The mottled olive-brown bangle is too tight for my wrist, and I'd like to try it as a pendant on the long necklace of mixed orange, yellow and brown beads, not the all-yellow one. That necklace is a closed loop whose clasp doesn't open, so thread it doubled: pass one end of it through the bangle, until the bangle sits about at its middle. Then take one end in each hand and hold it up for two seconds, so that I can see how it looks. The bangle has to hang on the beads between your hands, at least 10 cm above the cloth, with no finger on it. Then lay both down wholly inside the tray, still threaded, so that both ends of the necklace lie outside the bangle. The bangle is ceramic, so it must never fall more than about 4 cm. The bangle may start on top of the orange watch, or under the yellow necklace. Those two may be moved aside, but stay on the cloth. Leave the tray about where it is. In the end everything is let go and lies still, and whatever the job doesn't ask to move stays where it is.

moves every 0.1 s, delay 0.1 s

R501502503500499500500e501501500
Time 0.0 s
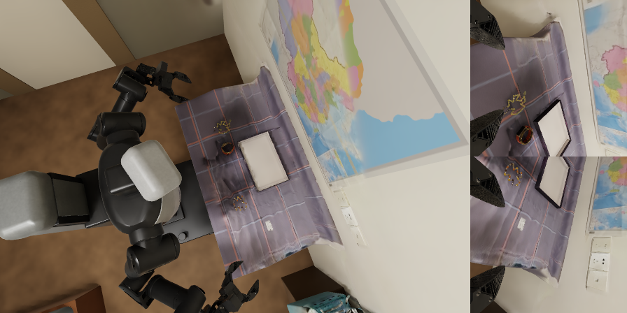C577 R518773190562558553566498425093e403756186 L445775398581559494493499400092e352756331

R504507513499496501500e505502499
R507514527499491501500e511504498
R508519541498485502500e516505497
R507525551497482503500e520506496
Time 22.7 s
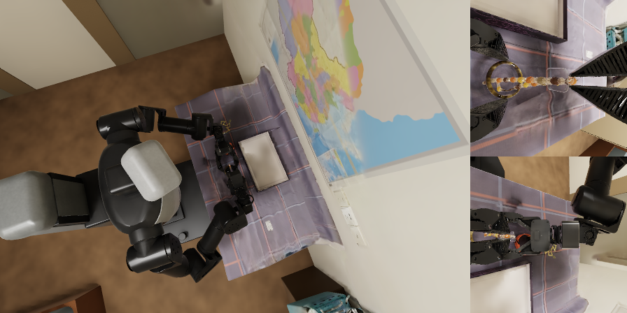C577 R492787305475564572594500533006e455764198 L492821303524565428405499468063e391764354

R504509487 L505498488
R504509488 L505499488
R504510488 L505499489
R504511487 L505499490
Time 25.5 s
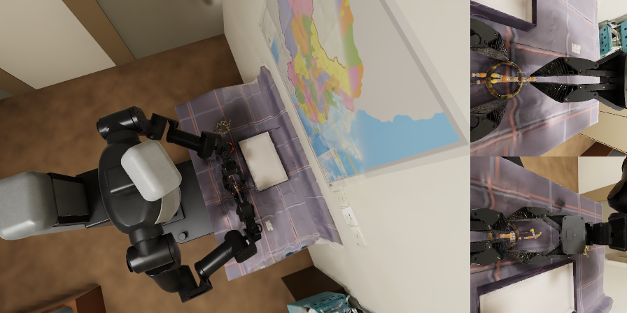C577 R503811275475564572594500533006e447759181 L501824277525564428405500468063e403767345

R502505494 L503503496
R502505493 L503504495
R501503495 L502503497e505498506
R500502497 L502501498500500500514e504498507
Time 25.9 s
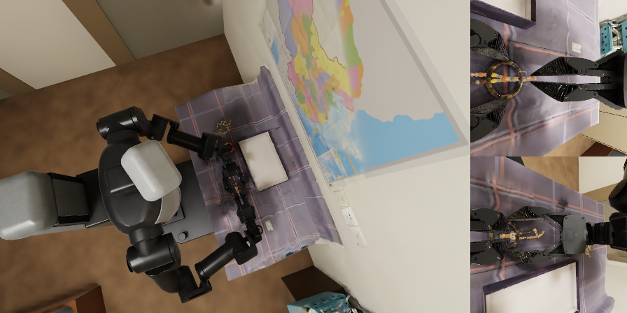C577 R503812273475564572594500533006e447759181 L501825275525564427405499468063e404767344

L501501501501500500514
L501501500500500500512
L501500500500500500505
L500500501
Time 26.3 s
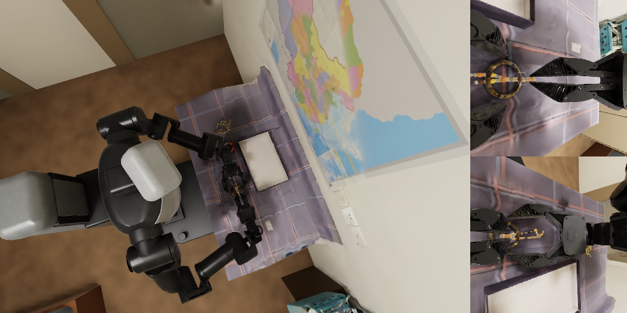C577 R503813272475564572594500533006e447759181 L501826275524564427405499468075e405767346

L500500501
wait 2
L500499501
L499497503
L499496504
L499497503
L498499502
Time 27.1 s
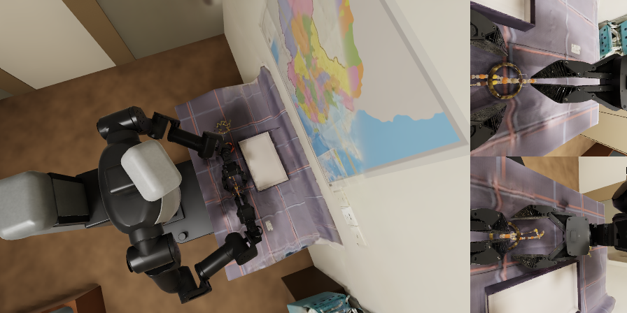C577 R503813272475564572594500533006e447759181 L502825276525564428405500468076e404767346

L497498502
L497498503e499498508
L498497502e499497509
L499498503
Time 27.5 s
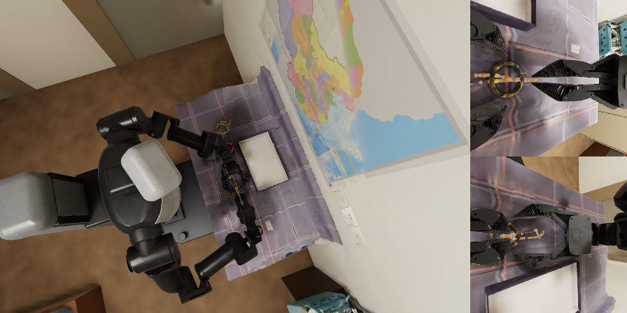C577 R503813272475564572594500533006e447759181 L501824277524564427405499467076e404766348

L500497502
L499498502
L499497503
L499497503
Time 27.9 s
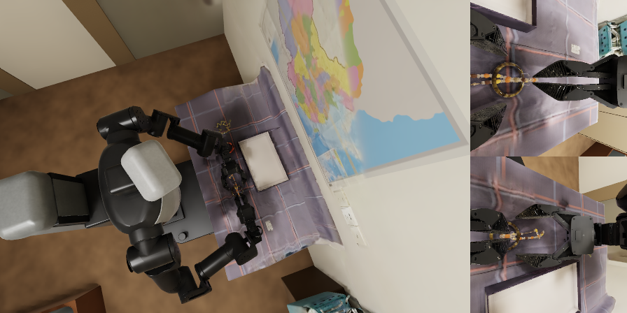C577 R503813272475564572594500533006e447759181 L501823278525564428405500468076e404766349

L498497503
L498498502
L498499501
hold
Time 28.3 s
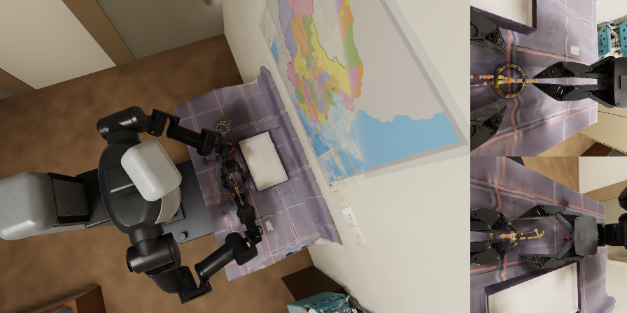C577 R503813272475564572594500533006e447759181 L501822279525564428405500468076e404766350

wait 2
L491501522505500502500e492498508
L477498564514500505500e479492522
L476494577516499505500e477490526
L489493544508499501500e486494515
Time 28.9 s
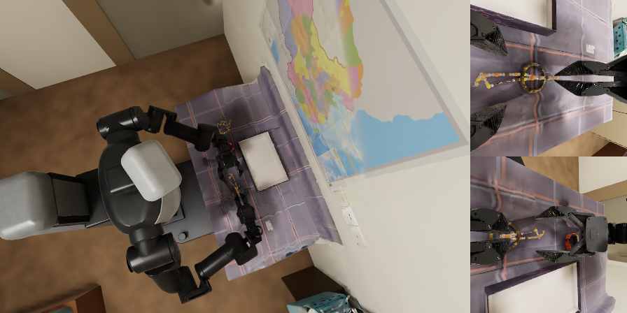C577 R503813272475564572594500533006e447759181 L495822294521574436405499468076e400764354

L497496509
hold
hold
hold
